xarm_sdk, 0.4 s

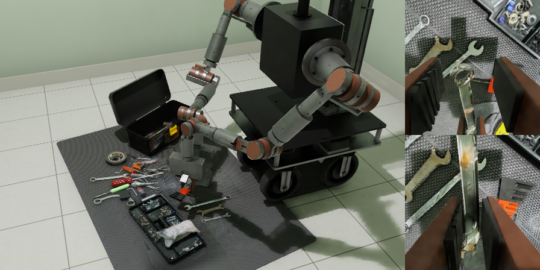R 395 -5 137, 14 16 -98, 76 -65 0, 12. L 445 56 152, 1 1 -100, 77 -64 0, 37. Camera 871 1412 1381, -28 -78 -56, -94 34 0
right.set_servo_cartesian([395.2, -4.7, 136.7, 179.8, -12.4, 49.8])
right.set_gripper_position(141)
left.set_servo_cartesian([444.8, 55.8, 151.8, 179.9, -0.5, 50.0])
left.set_gripper_position(439)

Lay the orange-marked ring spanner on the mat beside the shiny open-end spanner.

right.set_servo_cartesian([396.7, -6.5, 135.3, 179.7, -12.5, 49.3])
right.set_gripper_position(0)
left.set_servo_cartesian([445.0, 56.8, 150.9, 180.0, -0.6, 50.2])
left.set_gripper_position(0)
